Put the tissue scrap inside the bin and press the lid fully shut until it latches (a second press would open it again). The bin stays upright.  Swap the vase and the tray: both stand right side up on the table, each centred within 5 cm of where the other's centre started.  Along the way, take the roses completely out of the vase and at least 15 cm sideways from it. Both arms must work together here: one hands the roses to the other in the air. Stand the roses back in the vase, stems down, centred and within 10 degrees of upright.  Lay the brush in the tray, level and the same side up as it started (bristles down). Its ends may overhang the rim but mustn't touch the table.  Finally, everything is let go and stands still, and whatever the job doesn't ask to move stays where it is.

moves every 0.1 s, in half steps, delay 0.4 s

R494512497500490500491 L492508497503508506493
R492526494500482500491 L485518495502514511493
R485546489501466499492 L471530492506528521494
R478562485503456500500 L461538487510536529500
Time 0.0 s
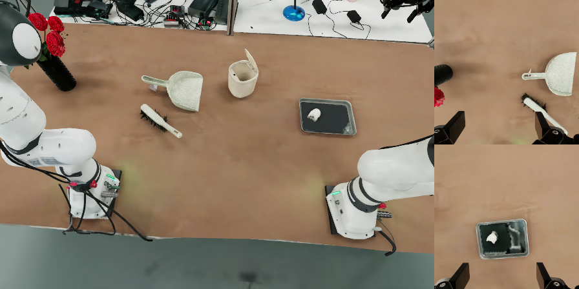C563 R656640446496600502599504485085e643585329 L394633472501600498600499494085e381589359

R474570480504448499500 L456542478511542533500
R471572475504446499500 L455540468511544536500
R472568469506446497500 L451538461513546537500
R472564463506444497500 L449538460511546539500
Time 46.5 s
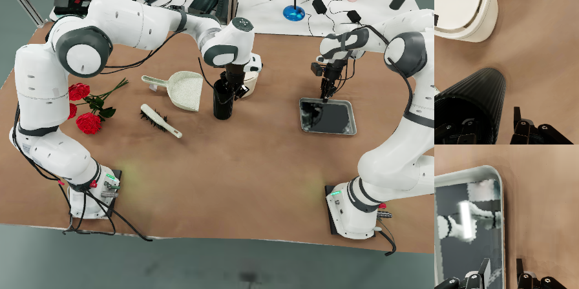C563 R640753446496588453505547588036e647618384 L520715420500600500572500431035e416608376

R506502503
R504502502
R504502502
hold
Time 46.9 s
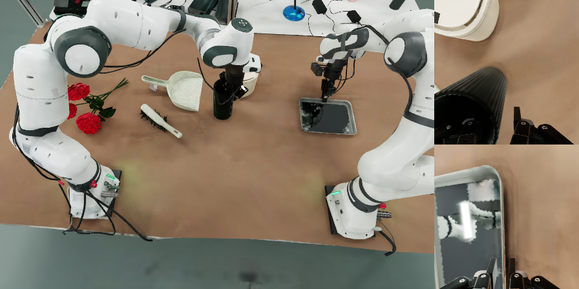C563 R640753446496588453505547588020e647618384 L519714420500600500572500431035e416608376

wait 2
L499474499
L500448500
R500500503500500500480 L497420500
R500500503500500500480 L493402498494498500500
R500500503500500500482 L492394497492496500500
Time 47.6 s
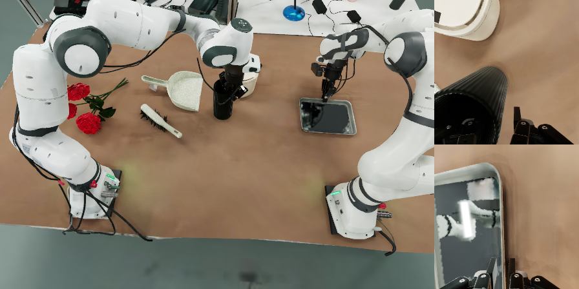C563 R641753446497588453505547588020e647618384 L519714420500600501572500431035e415607375

R500500503500500500494 L486394499490494498500
R500500503500500500494 L479400503489494494500
R500500503500500500494 L474404507488492492500
R499474501 L461394514486490491500
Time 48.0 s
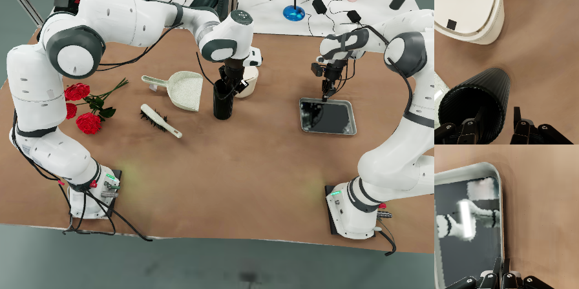C563 R641753446497588453505547588007e647618384 L518703422501600503574502433035e413604372

R497448503 L451380521486486488500
R479410503500506500494 L442370526486482485500
R460372498500514500494 L438366530487480482500
R425354495499524501494 L426374535485476481500
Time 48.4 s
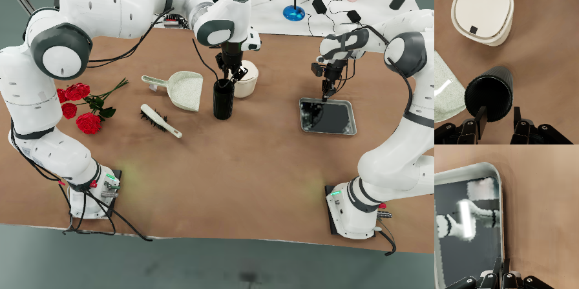C563 R641753446497588453505547588007e647618383 L515688424504600503578498438035e409599367

R428378487497520503494 L447416519486486485500
R407386485498526504494 L441426524488484484500
R406404483497528506494 L444446522487482482500
R402412485497530506494 L438452527487480482500
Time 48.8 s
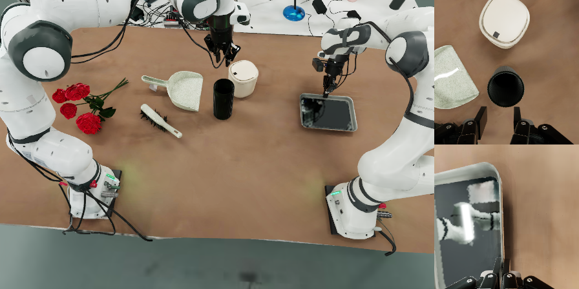C563 R639743449497589454511546588007e646615381 L506669431512599501586490450035e402594362

R403412486495530507494 L431454531488480481500
R427428486497522508494 L451466518491488487500
R426426487497522508494 L454470518492488486500
R421424485497524508494 L455472517491486484500
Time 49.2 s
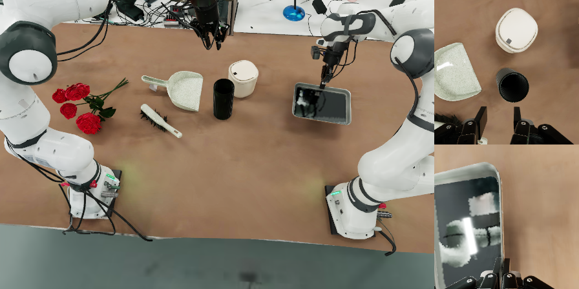C563 R628731450492589456522545587007e644610377 L497659437520598499590481462035e396590356

R409418486497528508494 L449470525490482480500
R424428485498522507494 L461478520494488484500
R421428485497522506494 L457490524494488484500
R416426485495526507494 L459500524494486481500
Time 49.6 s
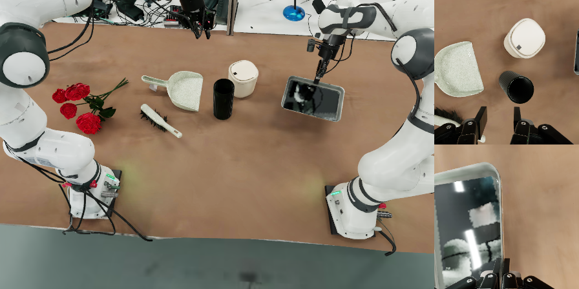C563 R619724451487589457532545584007e642608375 L488654441526597499593475473035e393588352

R404422487497530508494 L453508529494482479500
R423432487497522508494 L464508523495488483500
R420430487497522508494 L461522522496488484500
R416430485497526508494 L464532520495488483500
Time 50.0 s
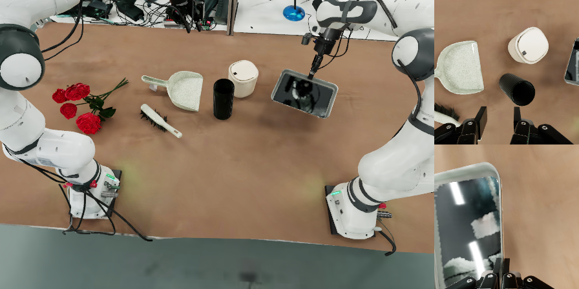C563 R610717452482590459541544580007e640606373 L480652446532595499593468484035e391587349

R403426486497530508494 L461544525495484480500
R421436485498522507494 L470536517496490484500
R417434487498522507494 L475530515498492486500
R413432491500526508494 L484522509498496489500
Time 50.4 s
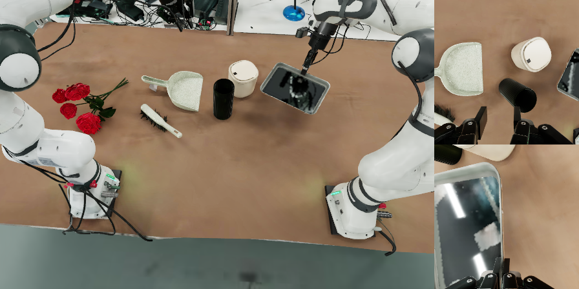C563 R600711453477590462550544574007e638604371 L473655451539592501592462495035e389586347

R401428493500532508494 L487518509499496487500
R422440492500524508494 L494512505499498490500
R418438491500524508494 L501504501499502490500
R414436492500526508494 L510496496500504492500
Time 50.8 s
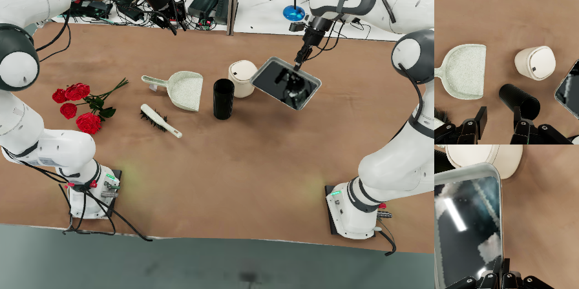C563 R590705453473589464559545567007e636603369 L466661455543590503590457504035e388586346

R403432494500530508494 L514492495500506492500
R421440491500524508494 L514492495502506493500
R417438489500524508494 L514492495502506493500
R413436491500528508494 L514492495500508494500
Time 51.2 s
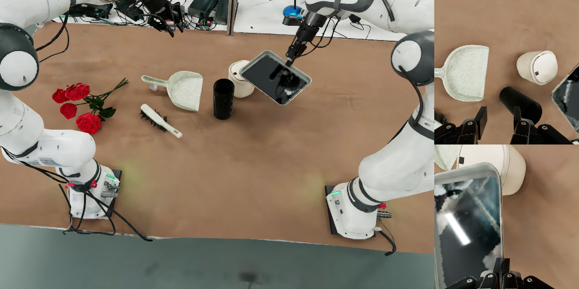C563 R580700454469590468567544560007e634602368 L464664456544589504589455507035e387586346

R403432494500532508494 L514494495500508494500
R421440491500524508494 L514494495500508494500
R415442491500524508494 L514494495500508494500
R411442492500526508494 L514494495500508494500
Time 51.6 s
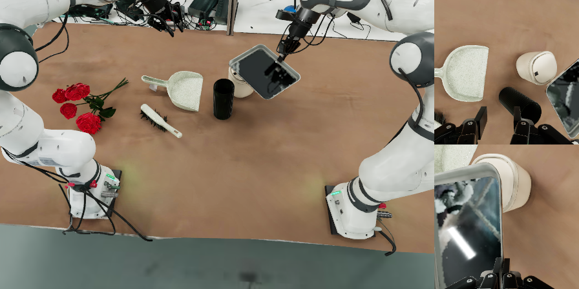C563 R570695456465590473574544551007e632601366 L464663456545589504589455507035e387586346

R400440494500532508494 L514494495500508494500
R420446490500524508494 L514494495500508494500
R415448491500526508494 L513494496500506494500
R411448492498528510494 L511496498499504496500
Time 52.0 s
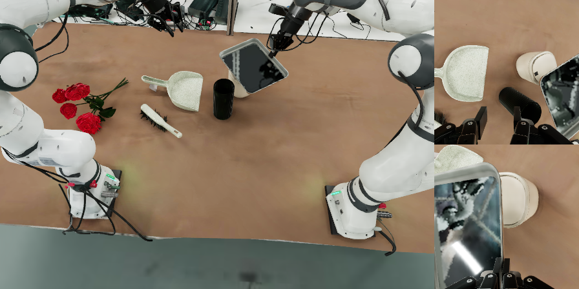C563 R559691457462590478580544541007e629601365 L464663456545589504589455507035e387586345

R401448496498532510494 L509498498
R397448494498532510494 L506498497
R401452493498530510494 L506498497
R411460495498526510494 L504498499
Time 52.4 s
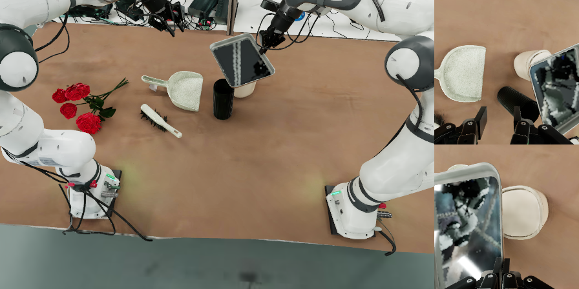C563 R546686458460590485586543529007e626600364 L465663456547588504588453505035e387586345

R427466497498522510494 L504498499
R441470497500516508494 L504498499
R450474499498514507494 L504498499
R456476502498512507494 L504498499
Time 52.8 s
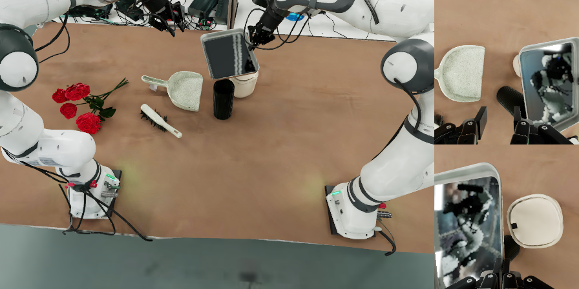C563 R534683458457590492589544516007e623600363 L465663456547588504588453505035e387586345

R459478503498510507494 L504498499
R462480503500508506494
R462482503500508506494
R463482504500508506494
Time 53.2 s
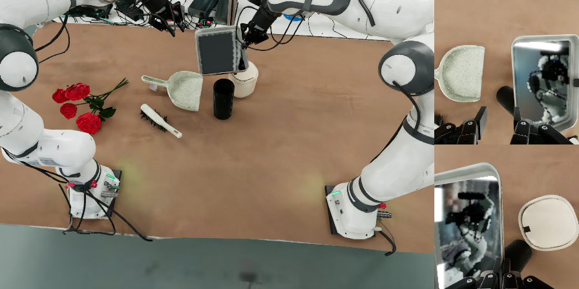C563 R529681458456590495589544510007e621601362 L465663456547588503588453504035e387586345

R466482504500506506494
R473484503501504504494
R479484503
R483486502
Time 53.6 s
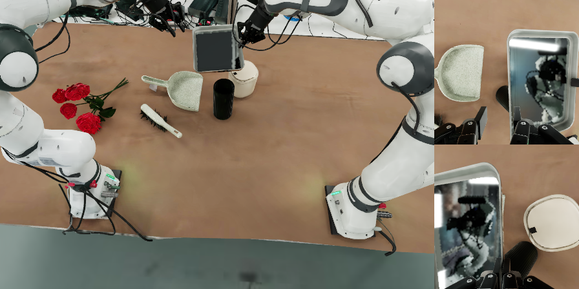C563 R526680458455589496589545506007e620601362 L466663456547588503588453504035e388586345

R484486501
R486486502
R486486502
R484486501
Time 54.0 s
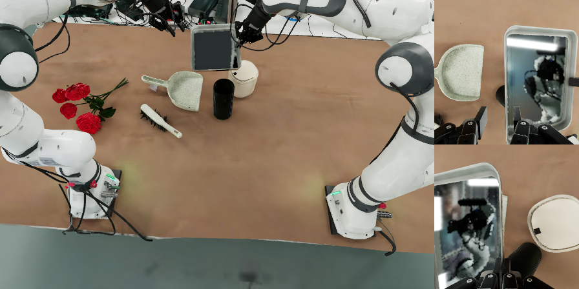C563 R524680458455589497589546505007e620601362 L466662456547588503588453504035e388586346

R484486501
R486486502
R486486502
R486486502
R486486502
R486486502
R487488501
R492492500
R494496500
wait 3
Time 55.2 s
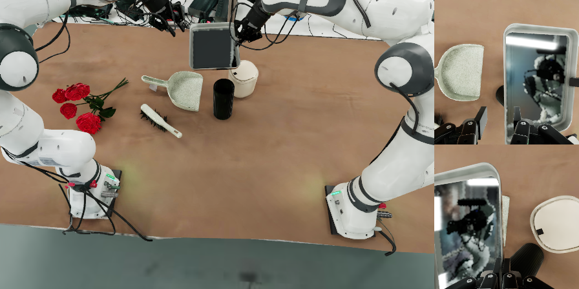C563 R523678458454589498589546505007e620601362 L466663456547588502588453504035e388586346

L511520500
L523538501501500499500
L534558501
L537568504503498497500
L535568503
L527554503
L520542501
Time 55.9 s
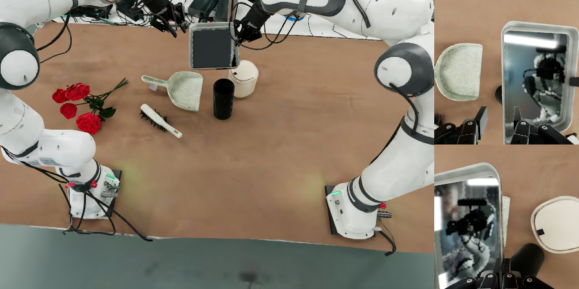C563 R523678459454589498589546505006e619601362 L469666456548588502588452504035e388587348

L517534501
L513528499504496499500
L513526499
L509522498
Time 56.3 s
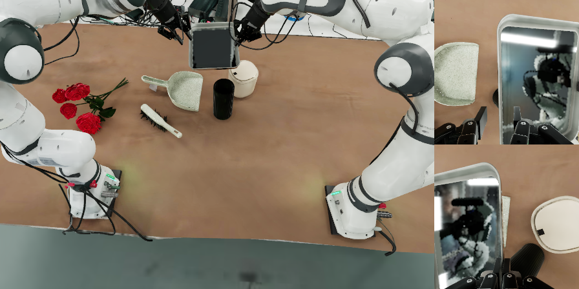C563 R523678459454589498589546505006e619601362 L473674456548587501587452504035e389587352

L509520498
L510520499
L510522499
L510520499
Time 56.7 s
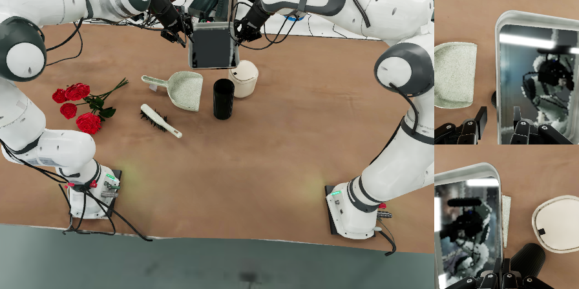C563 R523678459453588497588547505006e619601362 L474677456549587501587451505035e389588354

L507518499
L504512499
L501510499
L501508499
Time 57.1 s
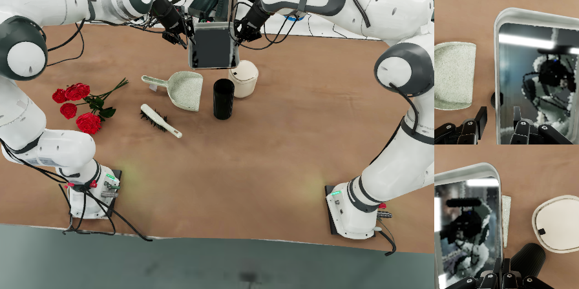C563 R523678458453588497588547505007e619601362 L476679456549587501587451505035e389588355

L501506499506498500485
L500506497506498500485
L500506497504498502487
L500508497
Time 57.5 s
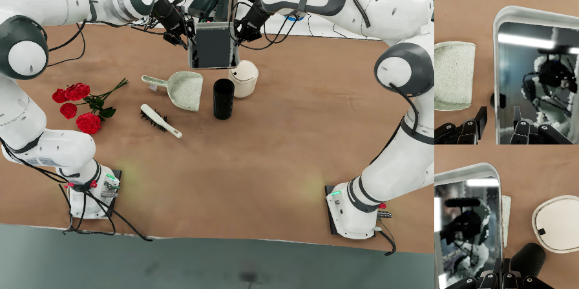C563 R523678458453588497588547505007e619601362 L476679457549587501587451505034e389589355

L500508497
L500508497
L500508497
L500508497
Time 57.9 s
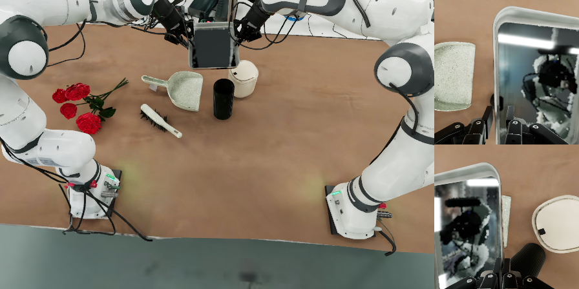C563 R523678458453588497588547505007e619601362 L476680457549587502587451505020e389589355

L500506497
L497504497
L496500498
L494498500
L493498501503498500480
L493498501501498501480
L494496500501498501481
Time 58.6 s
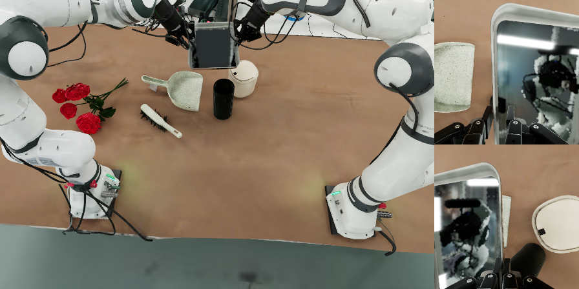C563 R523678458453588497588547505007e619601362 L477681456549587502587451504020e390589355

R497500494 L500490497503500500493
R499500496 L501490499503500500493
R499500496 L500490500503500500493
R499500496 L500490500
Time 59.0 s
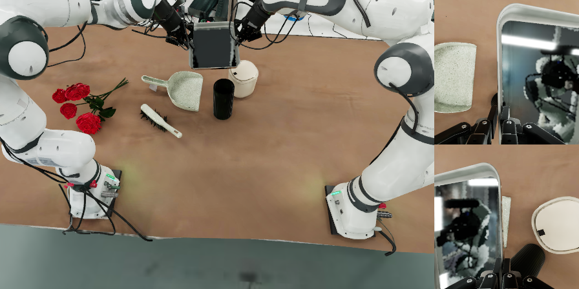C563 R523678459453588498588547505007e619601362 L476682456549587503587451505008e389588355

R499500496 L501490499
R499500496 L501490499
R499500496 L501490499
R499500496 L500490500
R499500496 L500490500
R499500496 L500490500
R499500496 L500490500
R499500496 L500490500
R499500496 L501490499
R499500496 L501490499
R499500496 L501490499
R499500496 L501490499
L501490499
L501492499
R500504497 L503492500
R500504497 L503494500
R501506499 L504496502
R501506499 L504496502
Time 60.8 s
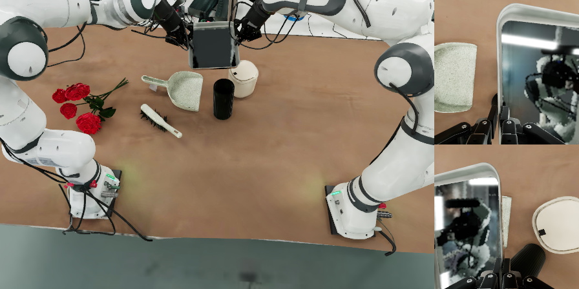C563 R522678459453588498588547506007e619601362 L476681456549587503587451505008e389588355

R501506499 L504496502
R501506499 L504496502
R501506499 L504496502
R501506499 L504496502
R501506499 L504496502
R501506499 L504496502
R501506499499502499529 L504496502
R501506499499500499529 L504496502
R501504499499500499528 L504496502
R505500506500500500516 L496504498
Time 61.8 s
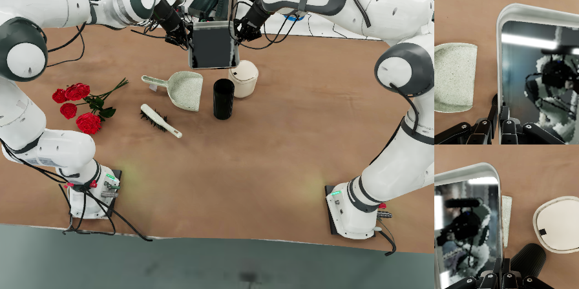C563 R522678459453588498588547505007e619601362 L475681456548587504587451504008e390588354

R511500512 L487510501
R512498513 L484512501
R512498513 L484512501
R512498513 L484512501
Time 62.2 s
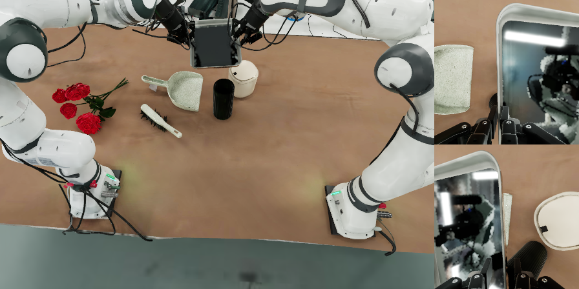C563 R521678457453588496588547504035e619601362 L478679456549587505587451502008e390588354

R512498513 L484512501
R512498513 L484512501
R512498513 L484512501
R512498513 L486512499
R511498512 L492510497
R505498509 L497508494
R513476505 L502506493
R521454502 L503504494
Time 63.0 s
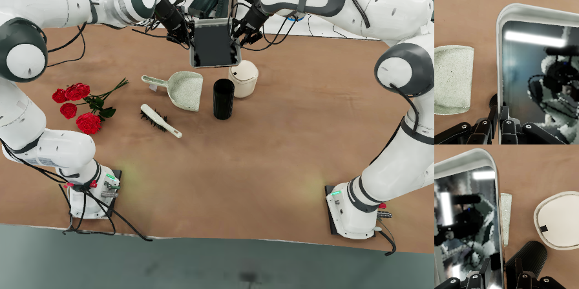C563 R522678457453588497588547503035e619601362 L476679457549587505587451504007e390588354

R532436487502498493507 L478510496
R541422471502498487507 L452518498
R531452448504500478506 L425524498
R517488430504504469500 L408528498
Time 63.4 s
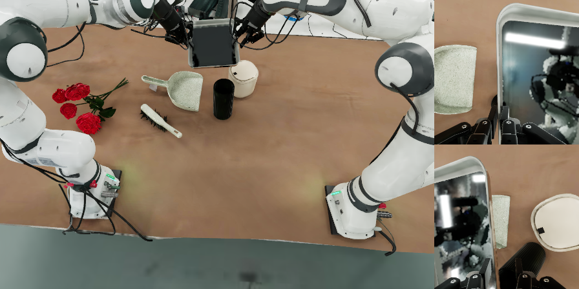C563 R524677459453588497588547503035e620600361 L475680457549587505587451504007e389588354

R502524419504506463500 L400526494
R497532432504506472500 L427514488
R499540433504506472500 L430512486500504503493
R505540438505506471500 L428512484
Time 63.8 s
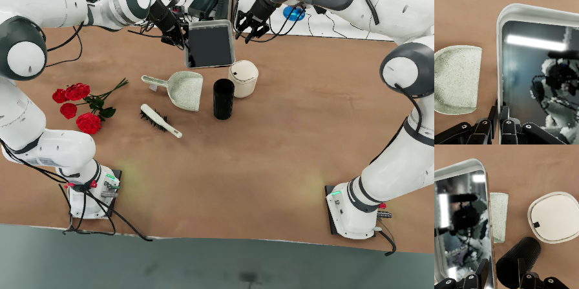C563 R527670455459591496591541504042e621599359 L468684459549587504587451506007e388588354

R508542435507508466500 L419516485
R508528444505506473500 L433514489
R505526441505506473500 L427516488
R508526441507506472500 L427516488501504501493
